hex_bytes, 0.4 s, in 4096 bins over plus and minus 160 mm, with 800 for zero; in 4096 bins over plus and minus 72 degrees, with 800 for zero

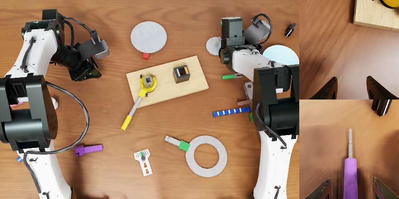R 342 876 512, 61 58 53, 65 1 -76, 41. L -166 827 383, 52 86 2, 36 -20 -91, 30. Camera 898, 0 94 33, 100 0 0

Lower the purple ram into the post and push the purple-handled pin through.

8028038028008008008DC800800800800800800ADA
